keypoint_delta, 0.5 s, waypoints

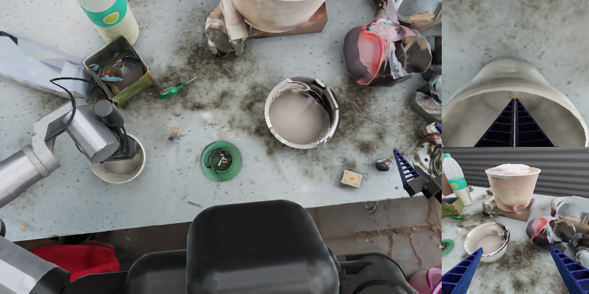R 410 769 151, -46 26 85, 88 -1 48, 103. L -264 1000 152, -1 100 0, 99 1 10, 5. Camera 1026, 0 98 18, 100 0 0

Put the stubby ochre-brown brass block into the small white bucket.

L500503500515501499485500496
